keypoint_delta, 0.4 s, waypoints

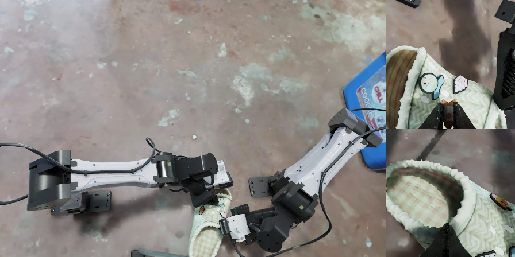R 124 774 -29, -74 65 -17, -24 -2 97, 0. L 100 769 50, 60 70 -38, 15 -57 -81, 11. Camera 883, 4 93 35, 100 -4 0

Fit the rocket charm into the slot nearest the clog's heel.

R500501500501500501501500501 L502507490493511510496498492
